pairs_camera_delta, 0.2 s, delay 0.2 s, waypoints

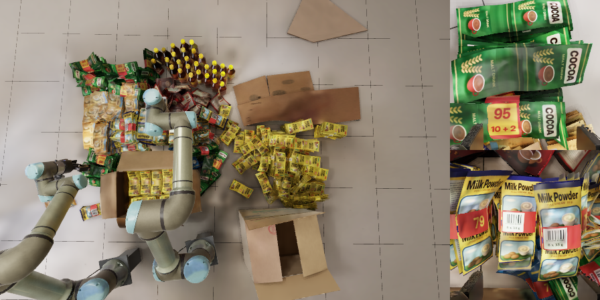R -314 -143 1233, 1 27 96, 100 -6 1, 87. L -873 85 1335, 10 -5 99, -95 -30 8, 87. Camera 1550, 0 -10 -100

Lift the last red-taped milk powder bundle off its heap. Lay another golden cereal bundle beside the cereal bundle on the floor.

R: position x=+43 y=-30 z=+31 rotation rx=+0.0 ry=-0.4 rz=-4.1 grip=+1 | L: position x=+26 y=-69 z=+4 rotation rx=-3.0 ry=-3.1 rz=-12.7 grip=+1
